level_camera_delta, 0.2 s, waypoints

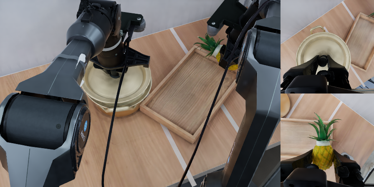R 224 641 573, -17 97 16, 58 -3 81, 52. L -58 609 503, 5 96 26, 98 0 -20, 26. Camera 725, 0 81 58, 100 0 0

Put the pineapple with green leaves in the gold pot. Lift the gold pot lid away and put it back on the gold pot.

R468460490504507499459 L461472486502497500474
